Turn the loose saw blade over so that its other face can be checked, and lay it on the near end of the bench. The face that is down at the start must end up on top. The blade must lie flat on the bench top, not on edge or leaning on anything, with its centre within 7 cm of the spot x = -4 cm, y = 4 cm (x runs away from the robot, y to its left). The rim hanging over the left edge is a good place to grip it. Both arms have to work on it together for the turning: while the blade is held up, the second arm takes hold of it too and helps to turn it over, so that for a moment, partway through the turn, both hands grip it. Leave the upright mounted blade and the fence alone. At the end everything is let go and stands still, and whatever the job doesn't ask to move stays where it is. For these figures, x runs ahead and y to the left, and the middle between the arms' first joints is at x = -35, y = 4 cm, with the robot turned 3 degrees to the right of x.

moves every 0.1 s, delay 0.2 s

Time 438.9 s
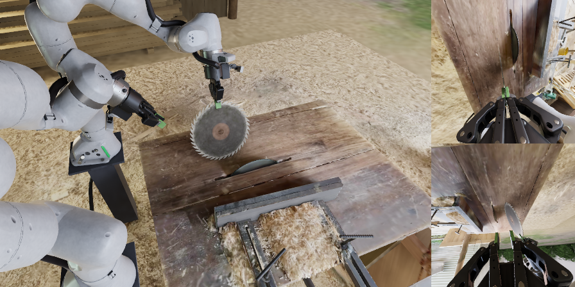C546 R455649423560578516466507594030e410558300 L504665464511593464531462413004e389558462

R492498512500501496500 L496481478508500502497
R493498513500500495500 L485482485506499502497
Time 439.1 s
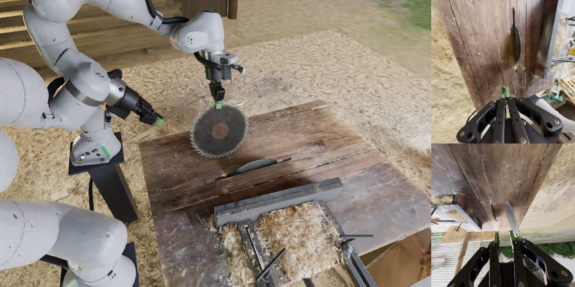C546 R453649425562576516466508594030e410558302 L504663459508596473532472410004e387558461

R491500512500500496500 L482481487507500501497
R494500512500500496500 L480480484505500500497
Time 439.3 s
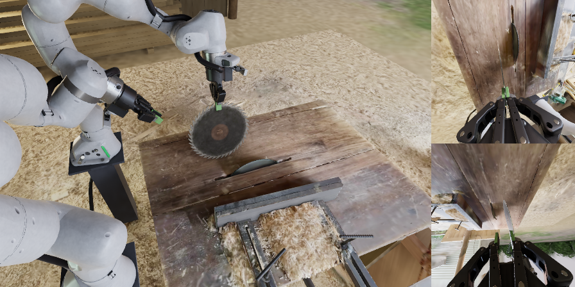C546 R451648427565575516466509594030e410558304 L503660456506597478533477408004e385557460

R496500513500500495500 L477484489503500500497
R496502512500500495500 L476487493503500500497
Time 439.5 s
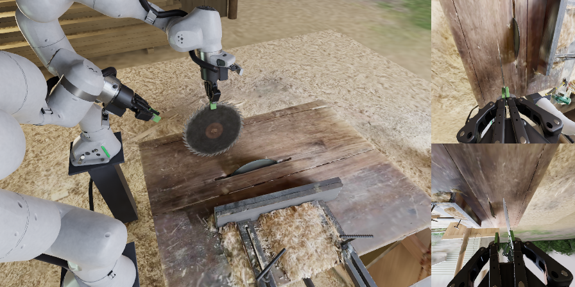C546 R450648429567573517466510594030e410557307 L498657452505598482533482407004e380557458

R497503511500501495500 L478485492
R500501509500500496500 L484488494
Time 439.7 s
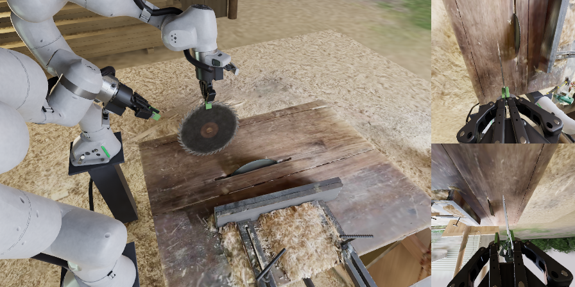C546 R449648431568571517466510593030e410557309 L494655451504599484533484407004e376556458

R499503508500500496500 L484490495
R500502507 L487491495
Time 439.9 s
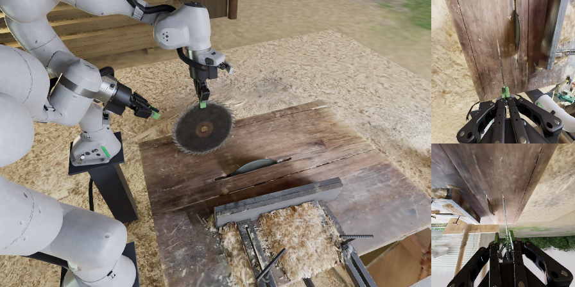C546 R449649433571568517467512593030e410557312 L488653449504599486533486407004e369556457

R500501506500500498500 L491491495
R500501506500500498500 L494492496500500499497
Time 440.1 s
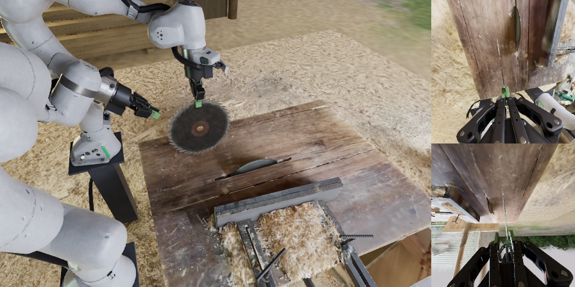C546 R449649435573567517467513593030e410557314 L484651449504599486533486407004e365556457

R500502504 L496493497
R500503504 L497493497
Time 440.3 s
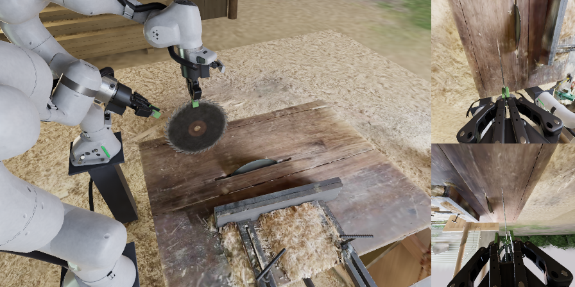C546 R449649436573566517467513593030e410557315 L481651449504599486533486407004e362557457

R501502504500500499500 L497493498
R500502504 L496493498
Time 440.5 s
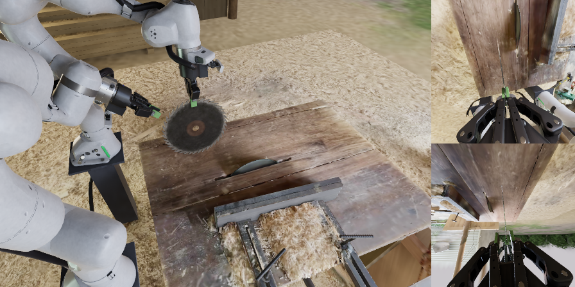C546 R449650436574565517467513593030e411556316 L480650448503599487533486407004e360557457

R500502504500501498500 L496493497
R500501503 L499494497
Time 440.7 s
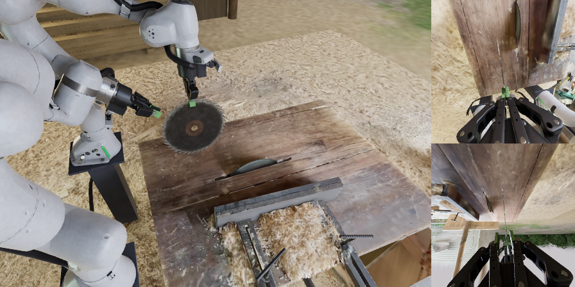C546 R449650437574565517467514593030e411556317 L479650448503599487533486407004e359557456

R499501503 L502494498
R499501501 L504495498
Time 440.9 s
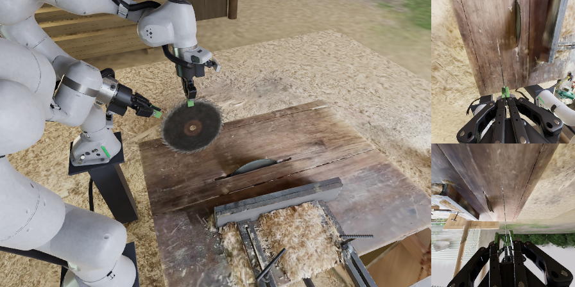C546 R450650437575564517467514593030e411556318 L477650448503599487533487407004e357557456

L504495498
L504495498
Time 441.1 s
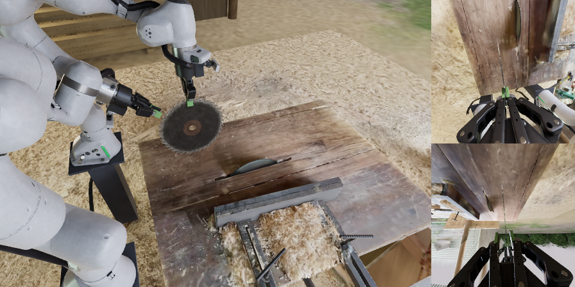C546 R450650437575564516468514593030e411556319 L477649448503599487533487407004e357557456

L504495498
L504496499
L502498499
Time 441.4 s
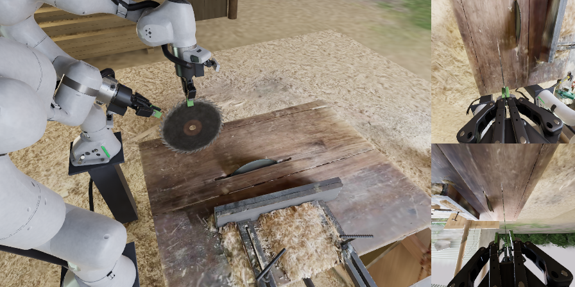C546 R449650437575564516468514594030e411556319 L477649448504599487533486407004e357557456

hold
hold
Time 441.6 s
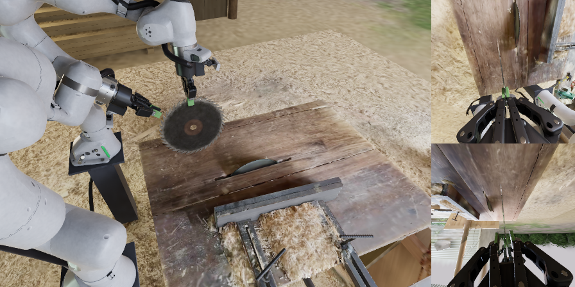C546 R449650437575563517468514594030e411556319 L478648448504599487533486407004e357557456

hold
hold
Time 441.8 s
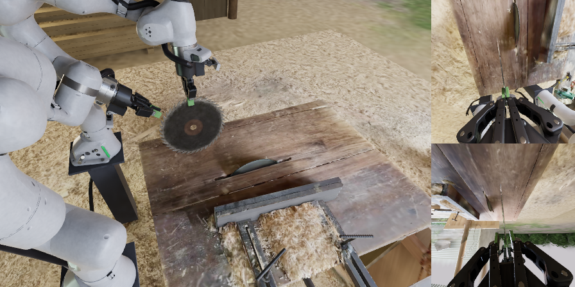C546 R449650437575563516468514594030e411556319 L478648447504599486533486407004e357557456

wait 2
R505504502
R510508503
R514512505
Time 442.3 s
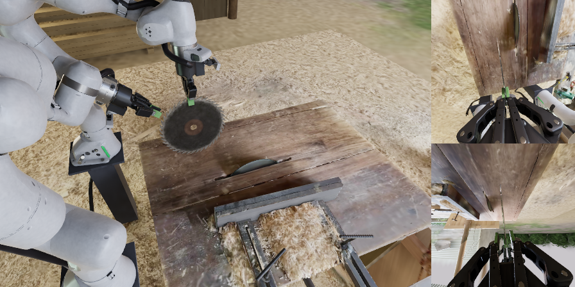C546 R450650437576563516468514594030e411556319 L478648447505599486533486407004e357557457

R515512505
R511509504
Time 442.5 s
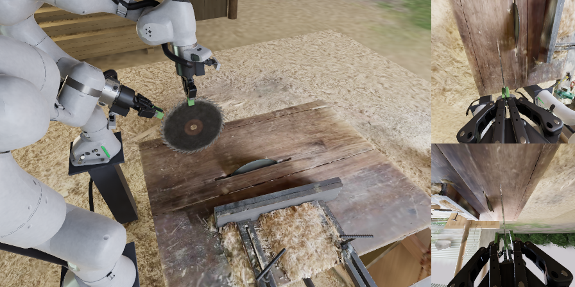C546 R452652438576563516468515594030e412557321 L478648447505599486533486407004e357557457

R508507503
R503503502501499501470
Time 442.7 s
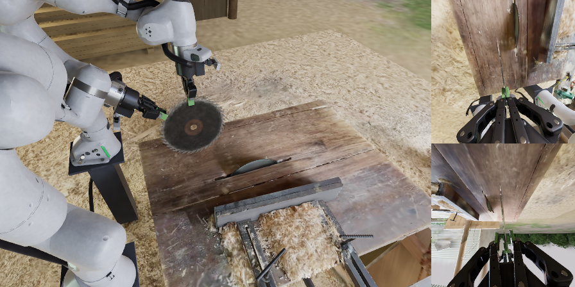C546 R455655439576563516468515594030e413557323 L478648447505599486533486407004e357557457

R501501501501499501470
R500500499500499500473
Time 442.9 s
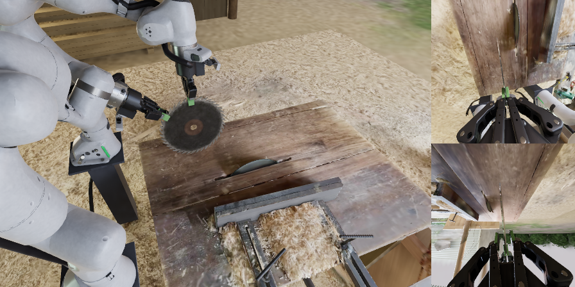C546 R456656439576563516468514594029e413557324 L478648447505599486533486407004e357557457

R500500498500500500484
R499501495503501500494 L499501494504501500497
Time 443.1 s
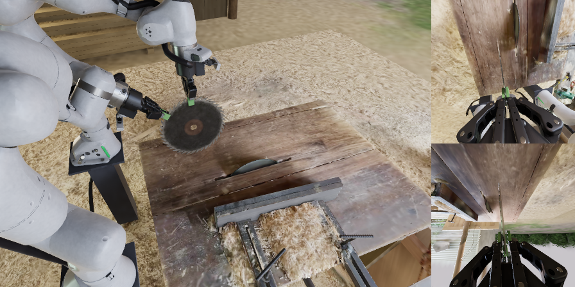C546 R456656440575564517467514594012e413557324 L478648447505599486533486407004e357557457

R497502491507502500500 L498501487507502500497
R491509486511503500500 L493506480512503500497
